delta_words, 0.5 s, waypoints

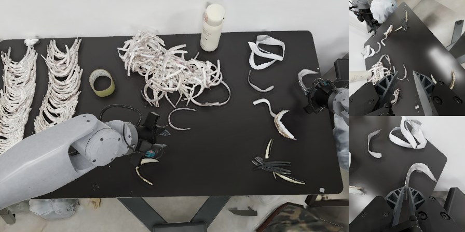R 456 880 398, -14 80 58, 74 -30 60, 8. L -29 758 198, 56 80 22, -36 47 -81, 33. Camera 925, 0 94 33, 100 0 0

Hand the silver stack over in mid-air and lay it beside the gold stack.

R right 1 up 35 away 2 tipaway 1 close 8 L right 0 tipaway 0 open 1
